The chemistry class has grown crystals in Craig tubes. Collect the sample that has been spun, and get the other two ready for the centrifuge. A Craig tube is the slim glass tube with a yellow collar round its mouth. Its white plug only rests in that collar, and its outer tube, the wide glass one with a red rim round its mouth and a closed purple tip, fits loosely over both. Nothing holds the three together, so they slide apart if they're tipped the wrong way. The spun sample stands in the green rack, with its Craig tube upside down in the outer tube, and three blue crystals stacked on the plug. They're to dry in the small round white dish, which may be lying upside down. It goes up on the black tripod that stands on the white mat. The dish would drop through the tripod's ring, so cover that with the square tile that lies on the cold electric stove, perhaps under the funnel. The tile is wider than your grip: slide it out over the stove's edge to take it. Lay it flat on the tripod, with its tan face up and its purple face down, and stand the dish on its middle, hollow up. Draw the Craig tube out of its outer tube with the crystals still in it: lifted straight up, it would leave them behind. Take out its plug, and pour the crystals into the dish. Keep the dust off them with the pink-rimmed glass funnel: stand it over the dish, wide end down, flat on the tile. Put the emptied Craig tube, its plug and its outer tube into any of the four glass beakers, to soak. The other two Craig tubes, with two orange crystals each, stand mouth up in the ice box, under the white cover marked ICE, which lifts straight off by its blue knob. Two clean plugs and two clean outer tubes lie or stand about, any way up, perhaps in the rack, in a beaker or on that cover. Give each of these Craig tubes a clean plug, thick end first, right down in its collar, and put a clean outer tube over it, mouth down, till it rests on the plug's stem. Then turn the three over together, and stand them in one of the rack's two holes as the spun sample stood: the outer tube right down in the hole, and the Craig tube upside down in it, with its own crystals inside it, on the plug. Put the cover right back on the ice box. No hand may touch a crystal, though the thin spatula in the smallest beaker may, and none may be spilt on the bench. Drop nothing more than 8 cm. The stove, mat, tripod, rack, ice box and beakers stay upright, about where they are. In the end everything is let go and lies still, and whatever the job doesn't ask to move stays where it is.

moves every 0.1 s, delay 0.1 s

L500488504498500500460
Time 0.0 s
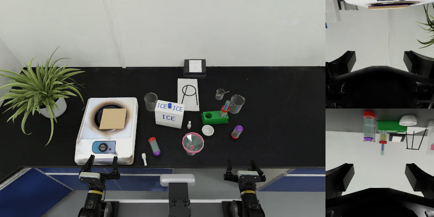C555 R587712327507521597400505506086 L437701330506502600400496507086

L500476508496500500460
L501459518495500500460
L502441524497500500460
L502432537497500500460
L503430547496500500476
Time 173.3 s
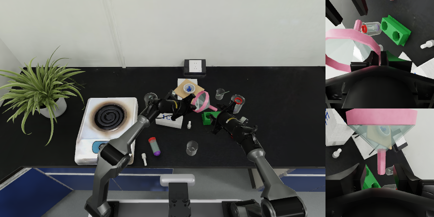C555 R561689380477553582549434557045 L538692385573559535446581475003

R497501512
R497501512
R497501510
R498499507
R497498506
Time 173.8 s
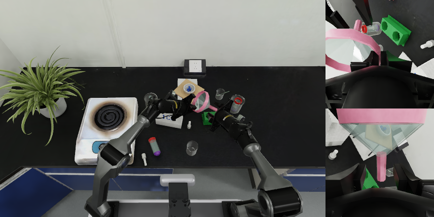C555 R560692385478553582549434557045 L539692385573559535446581475003

R497497506
R497498507
R498498507
R498496505
R499494503
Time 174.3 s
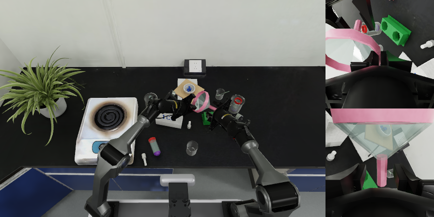C555 R560694387478553582549434557045 L539692385573559535446581475003

R499493501
R499493500
R499494500502500501460
R500494500502500501460
R500494500502500501470
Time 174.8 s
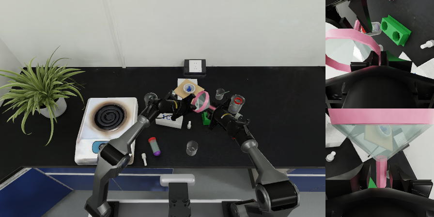C555 R560694388477553582550434556023 L538692385573559535446581475003

R499495499501500500485
R499495498501500500485
R499495498501500501485
R499495498
R499495498
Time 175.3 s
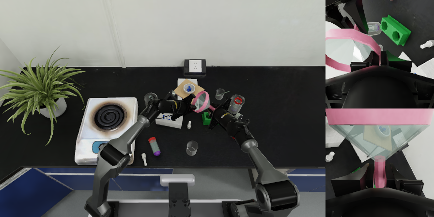C555 R560694388478553582550434556016 L538692385573559535446581475003

R499495498
R499495498
R499495498
R499495498
R499495498
R499495498
R499496499
R499496499
R499496499
R499496499
R500496499
R500496499
R499496499
R499496498
R499496499
R500496499
R500496499
R500496499
R499496498
R499496499
R499496499
R500496499
R500496499
R499496499 L500499500500500500534
R499496499 L500499500500500500534
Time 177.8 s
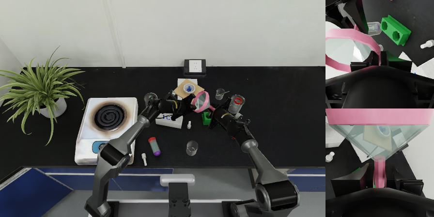C555 R559693388477552582550434556016 L539692385573559535447581475012

R500496499 L500500500500500501523
R501496499 L500503500500500501505
R501496499 L500505499
R501496499 L499507500
R501496499 L499507500
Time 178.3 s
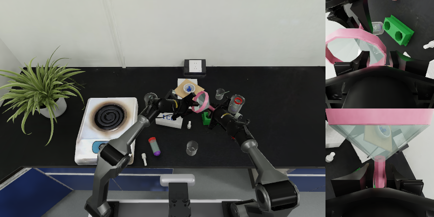C555 R559693388477553582549433556016 L539690385574558535448582475035

R501496499 L493504497
R501496499 L487501494
R501496499 L480497492499500503500
R501497499 L475496492498500503500
R501494502502500500490 L472502501505502509515
R500491504504500499490 L470510512512503515515
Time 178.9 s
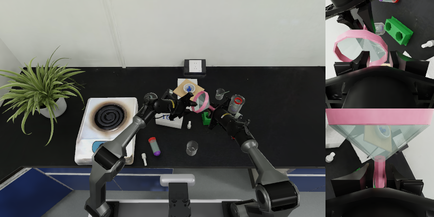C555 R559693388477552582549433556016 L534684381574557536448582477042

R497485511509496490490 L471517519518504520508
R494480519514493483490 L470521522520504523500
R491476525518490477490 L471522523521504524500
R490477527519489475490 L471520524521504524500
R490477527519489474490 L472518523521504525500
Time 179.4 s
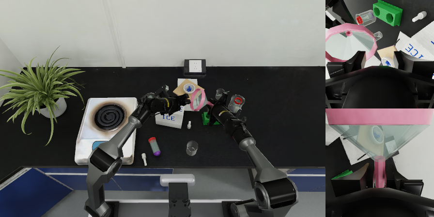C555 R557688393478546586533420551016 L526686386564562545431572499049

R490476527519490474490 L472517523521505525500
R489474526520490474490 L473517522521505526500
R489473526521490474490 L473517522521505526500
R488472525521491474490 L474517521520505527500
R488470525522491474490 L474516521519506527500
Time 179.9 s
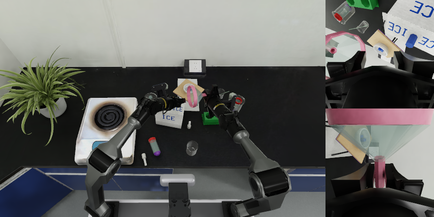C555 R553683403478535591495406535016 L517689393550565557414548521049

R487469524522492474490 L475515520518506527500
R487468523523492474490 L476515519518507528500
R487467522523493474490 L478514518517507526500
R487466521523494475490 L480513516516507525500
R487465520523494474490 L486510512512505518500
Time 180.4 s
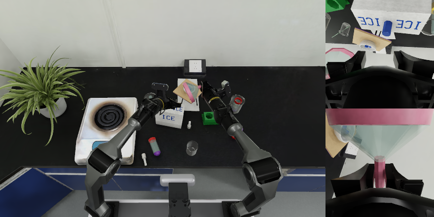C555 R548677413476523594459410511016 L509692398536565567408516535049

R488465519523495475490 L491508509508503512500
R488465518523495475490 L495506506505502508500
R487465517523495474490 L496506505504502507500
R487466516523495474490 L496507505503502507500
R487467514523495475490 L496507505503502507500
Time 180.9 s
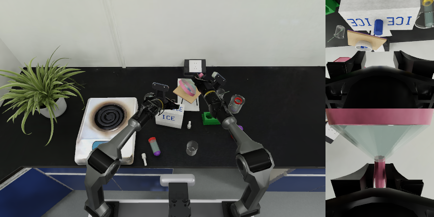C555 R543673422473512596429430489016 L507693399533564570408507537049

R487468512523495475490 L496507505503501507500
R488469511523495475490 L496507505503501506500
R490471509523495475490 L496507505503501506500
R491471508523495476490 L495507506503501506500
R494473506522494476490 L495507506503501506500
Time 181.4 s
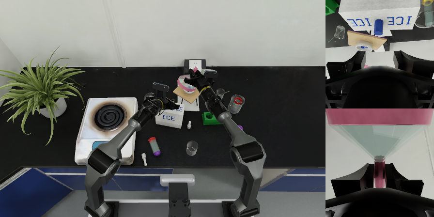C555 R538672430468503595411464471016 L507693399533564570408507538049

R495473505521494477490 L495507506503501506500
R497477501517495482490 L495507506503501506500
R498481498514496488490 L495507506503501506500
R500479496511497495490 L496507505502501505500
R501476495509498499490 L497507504501501504500
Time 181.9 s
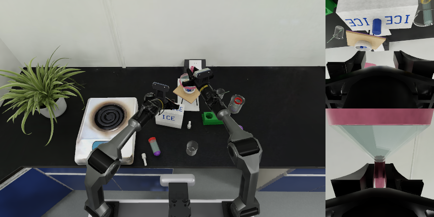C555 R536674433461499592408496461016 L507693400532563571408504538049

R502474494507499502490 L498506503501500503500
R502473494506499502490 L498506502
R503474494506499503490 L499506502
R503473494506500503490 L500506501
R503473494506500503490 L500505501
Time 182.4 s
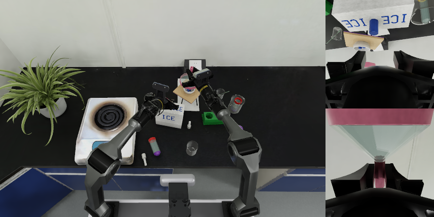C555 R536674434460499591409500460016 L506693401531563572408501539049

R503474494506500503490 L500505501
R503474494505499504490 L500505501
R502474494505499504490 L500505501
R502474493505499504490 L500505501
R503474494505499504490 L500505501
